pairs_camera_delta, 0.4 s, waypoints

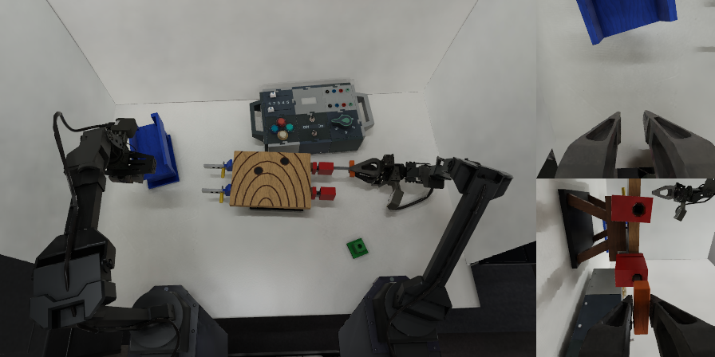R 251 -26 997, -100 -4 3, -1 -39 -92, 12. L -339 5 870, 1 39 92, 100 3 -2, 18. Camera 1017, -1 -39 -92

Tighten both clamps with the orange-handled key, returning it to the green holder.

R: position x=-9 y=+0 z=+0 rotation rx=-0.1 ry=-0.1 rz=+0.1 grip=-12 | L: position x=+0 y=+0 z=+0 rotation rx=+0.1 ry=+0.0 rz=+0.1 grip=-1
